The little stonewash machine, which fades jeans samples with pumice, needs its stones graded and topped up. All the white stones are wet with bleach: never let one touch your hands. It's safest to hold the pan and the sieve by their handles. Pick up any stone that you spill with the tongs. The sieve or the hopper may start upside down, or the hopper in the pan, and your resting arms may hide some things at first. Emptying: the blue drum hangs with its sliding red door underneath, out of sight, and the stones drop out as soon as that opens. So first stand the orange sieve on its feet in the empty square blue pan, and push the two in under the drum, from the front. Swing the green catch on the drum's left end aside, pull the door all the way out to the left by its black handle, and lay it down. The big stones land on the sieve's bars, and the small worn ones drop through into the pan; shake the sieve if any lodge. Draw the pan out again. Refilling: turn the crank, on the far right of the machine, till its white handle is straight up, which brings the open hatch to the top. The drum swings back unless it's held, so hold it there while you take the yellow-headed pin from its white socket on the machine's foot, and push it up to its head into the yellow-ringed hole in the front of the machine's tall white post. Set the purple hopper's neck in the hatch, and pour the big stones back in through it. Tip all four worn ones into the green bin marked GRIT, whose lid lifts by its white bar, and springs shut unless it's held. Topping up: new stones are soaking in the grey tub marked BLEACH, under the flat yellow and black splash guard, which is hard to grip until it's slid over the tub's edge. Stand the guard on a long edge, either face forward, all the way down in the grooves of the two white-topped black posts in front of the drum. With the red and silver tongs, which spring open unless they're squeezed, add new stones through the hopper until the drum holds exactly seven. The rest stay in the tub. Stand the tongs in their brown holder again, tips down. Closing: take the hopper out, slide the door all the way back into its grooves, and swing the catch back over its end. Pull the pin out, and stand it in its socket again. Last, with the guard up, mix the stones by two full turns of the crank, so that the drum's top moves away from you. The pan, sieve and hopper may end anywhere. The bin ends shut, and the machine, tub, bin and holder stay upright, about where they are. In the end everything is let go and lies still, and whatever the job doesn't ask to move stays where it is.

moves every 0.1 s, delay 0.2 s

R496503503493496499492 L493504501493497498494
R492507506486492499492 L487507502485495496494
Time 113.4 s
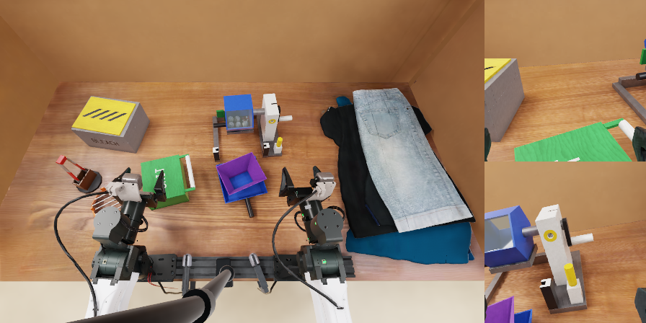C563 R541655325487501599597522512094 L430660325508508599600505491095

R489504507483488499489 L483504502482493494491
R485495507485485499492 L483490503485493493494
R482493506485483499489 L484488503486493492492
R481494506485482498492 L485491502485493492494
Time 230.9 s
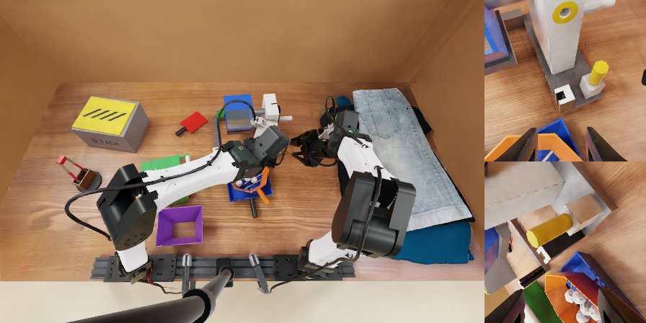C563 R541673355439566543539573444047 L521665349521571568596498473033

R518475535503508510506 L521527511501493504500
R521474541503509512506 L515535521501493505500
R522474543503509512500 L513540523500494506500
R521477542502510513500 L504537515500495508500
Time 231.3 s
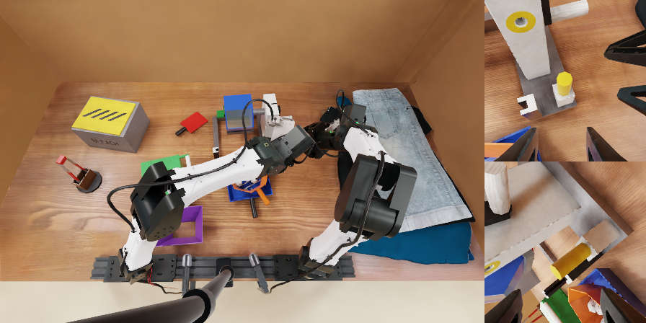C563 R546672364434560546526575439053 L532666350519570568597496478033

R519478543502509513500 L496528509500496507500
R517478540502509511500 L494519505501497506500
R508485529502506508500 L495517505501497506500
R500488519502504504500 L494517505501497506500
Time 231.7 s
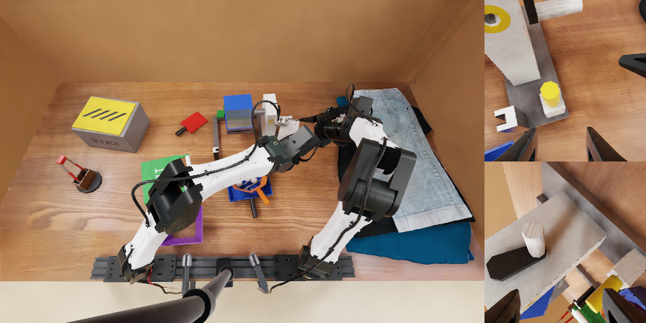C563 R551672374430552549510575434053 L534671353517572568598497479033

R496491515502503502500 L495517504501497506500
R496492513503503500500 L494519504501497506500
R494495511 L494520504501497506500
R494498508501501500500 L494520504501497507500
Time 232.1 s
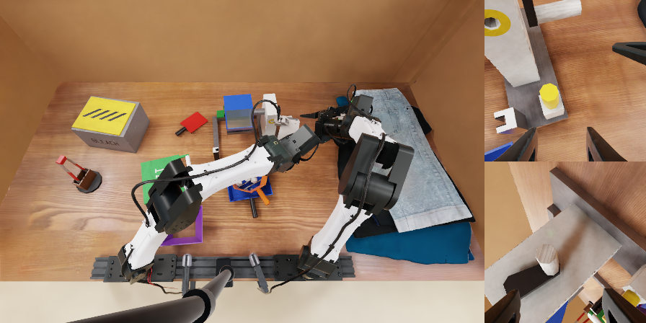C563 R551673378430549552504575434053 L535670353517571568598496479033

R495498507 L494520504501497507500
R496498508501501499500 L494520504501498506500
R495498508 L494520504500498506500
R497496508502501498500 L494520503500498507500
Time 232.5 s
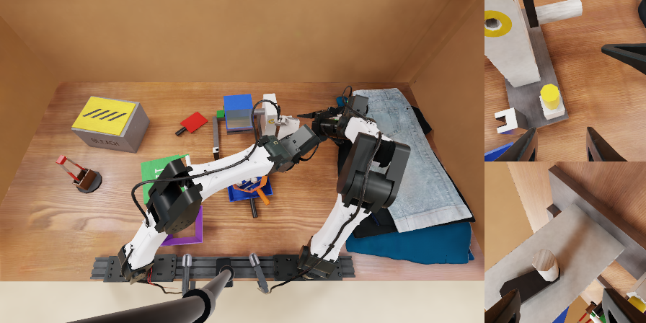C563 R549675378429549551503574433053 L535670353517571568598497480033

R499494507502502498500 L494520503500498507500
R501493507503502498500 L494520502500498507500
R502492507503502497500 L495520503500498506500
R502491507503501497500 L495520503500498506500
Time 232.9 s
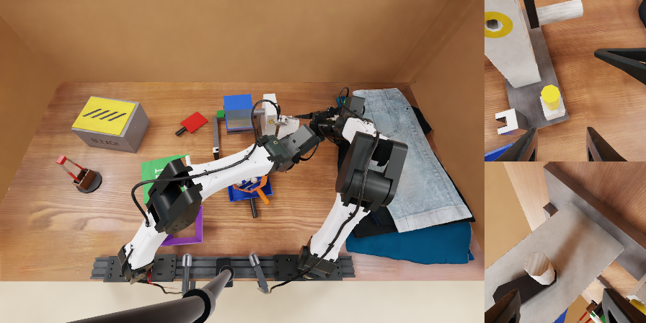C563 R548676378429549550502573432053 L534670354517571568598496480033

R502491508503501497500 L495520503500498507500
R502491508504501497500 L494520503500498507500
R502491508504501497500 L495520503500498506500
R502490508504501497500 L495521503500498506500
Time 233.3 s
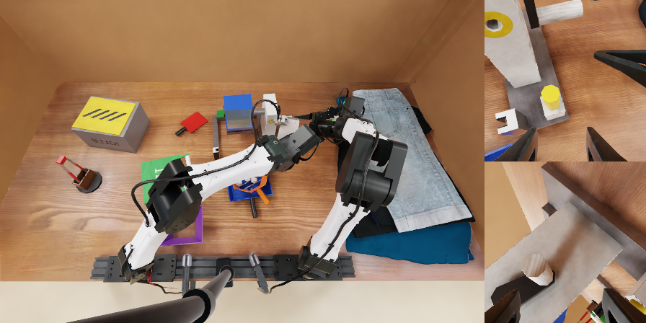C563 R548676378429549550502573431053 L534670354517571568598496480033

R502490508504501497500 L495521503500498507500
R502490508504501497500 L495521503500498507500
R502490508504501497500 L495521503500498506500
R502491508504501497500 L494521503500498507500
R502491508504501497500 L494522502500498507500
R503491507503502497500 L494521502500498507500
R503491507503502497500 L494522503500498507500
R503491506503501497500 L494522503500498507500
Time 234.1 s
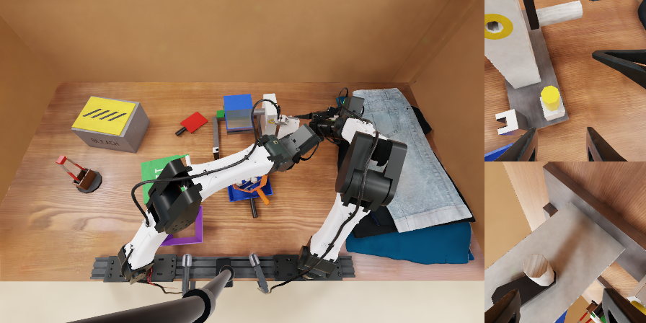C563 R547676379429549550502573432053 L534670354517571568598496480033

R502491506503501498500 L494522502500498507500
R503491506503501498500 L494522502500498507500
R502491505503501498500 L494522502500498507500
R502491506503501498500 L494522502500498507500
R502491506503501498500 L494521502500498507500
R503491506503501498500 L495520502500498506500
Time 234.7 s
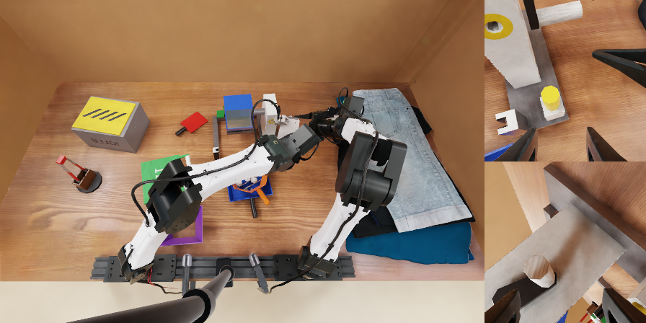C563 R547676379429549550502573432053 L534670354516571568598497480033

R503491506503501498500 L496516501500499505500
R503491506503501498500 L496511501500499504500
R502491506503501498500 L497510500500499503500
R503491506503501498500 L497510500500499503500
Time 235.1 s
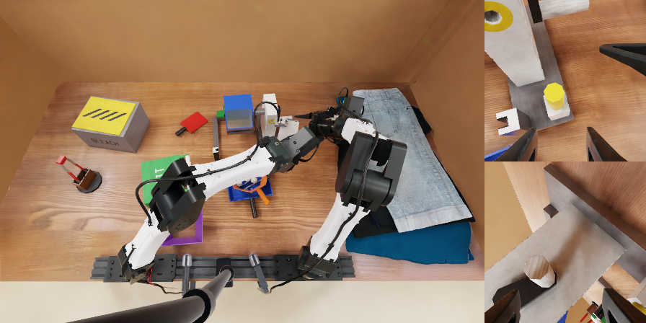C563 R547676379429549550502573432053 L534673354514571569598499481033

R500492507503501497500 L497510500500499503500
R498492508503500497500 L497510500500499503500
R497492508503500497500 L497510500500499503500
R497492509503500497500 L497510500500499503500
R496493511504500497500 L498510500
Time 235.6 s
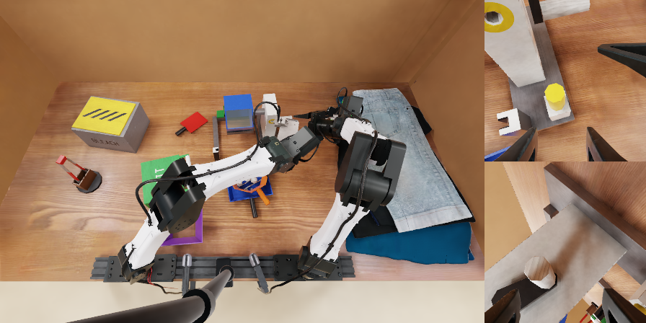C563 R546676379429550550503573432053 L534673354513571569598500481033

R495493513504500497500 L498508499
R493496514503500497500 L499505499
R492498514502500498500 L499503499
R495499512 L499503499
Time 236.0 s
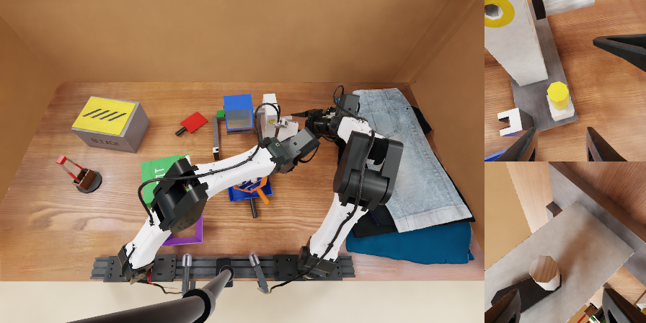C563 R544676381429549550505575434053 L533675355512571569598501482033

R496500511 L499503498
R497499511502502498500 L499503498
R496500511502502498500 L499503498
R496501510 L499503498
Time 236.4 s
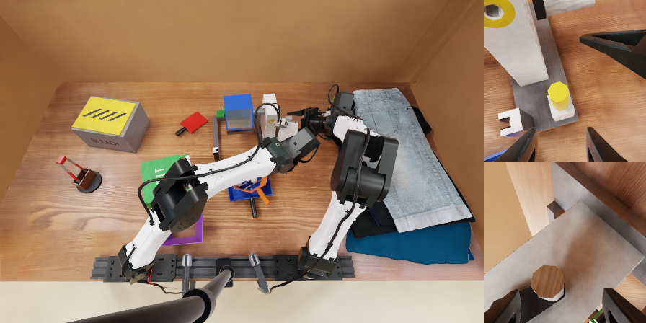C563 R541677383429549550506575434053 L533675355512571569598502482033

R496503509 L499503498
R497504508 L499503498
R499502507 L499503498
R501499506 L499503498
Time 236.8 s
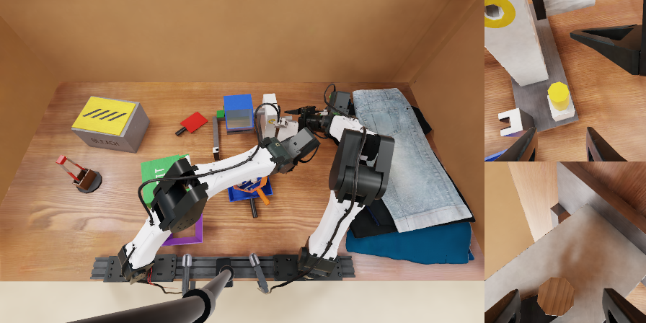C563 R539678385429549550506575435053 L533675355512571569598502482033

R502499506 L500503499
R502498506
R502498505
R502498505
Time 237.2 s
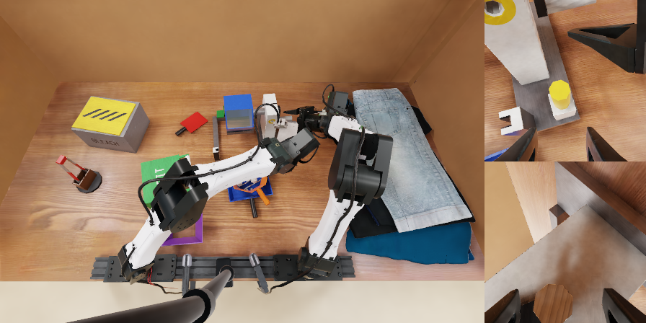C563 R539678385429550550506575434053 L533675354511572569598502482033

R502498506
R502498505
R502498505
R502498505
R502498505
R502498505
R501498505
R501498504
R500498503
R501498503
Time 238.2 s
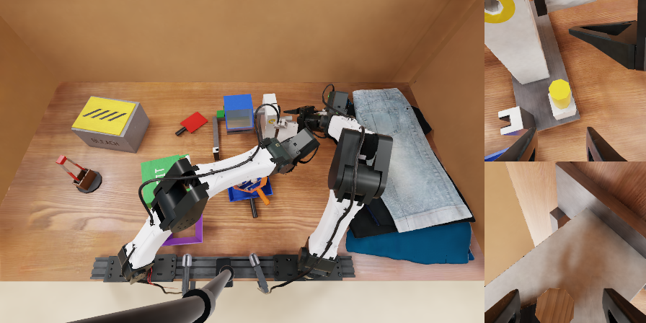C563 R539678386430550551506575434053 L533675354511572569598502482033

R500498502
R500498502
R500498502
R501498502
R501498502
R501498502
R501498502
R501498502
R501498502
R501498502
R500499501
hold
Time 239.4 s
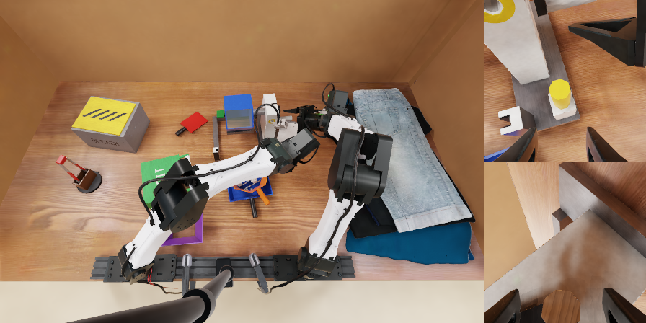C563 R539677386430550551506576435053 L533675354511572569598502482033

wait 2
R500501500500500500495
R500500500500500500495
R500500500500500500492
R500500500500500500492
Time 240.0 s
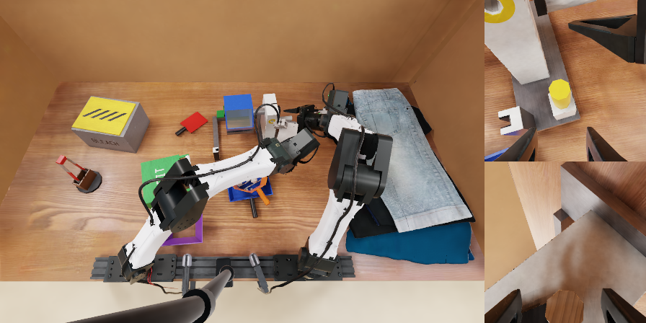C563 R539677387430550552506576435049 L533675354511572569598502482033

R500501500500500500492
R500500500500500500492
R500500500500500500492
R500500500500500500492
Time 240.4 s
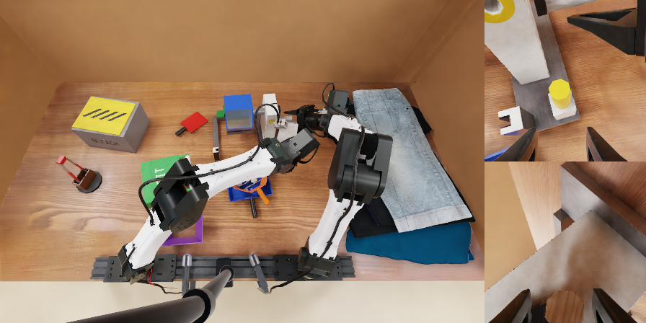C563 R539677387430550552506576435036 L533675354511572569598502482033

R500500500500500500492
R500500500500500500492
R500500500500500500492
R500500500500500500492
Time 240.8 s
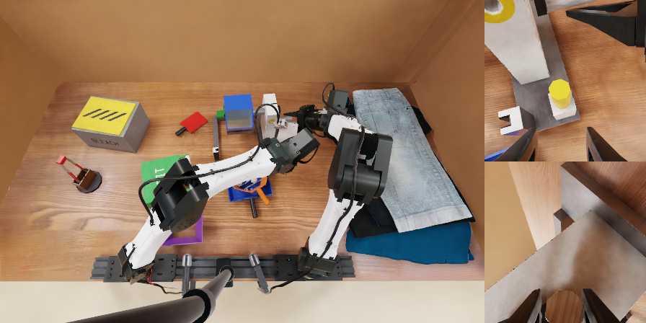C563 R539677387430550552506576435024 L533675354511572569598502482033

R500500500500500500492
R500500500500500500492
R500499500500500500495
R500499500500500500495
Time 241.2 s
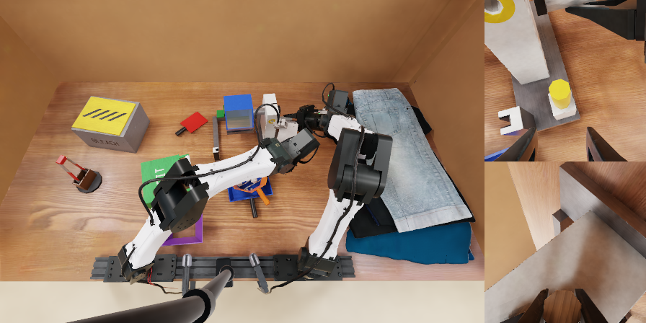C563 R539678387430550551506576435017 L533675354511572569598502482033

R500499500500500500506
hold
hold
hold
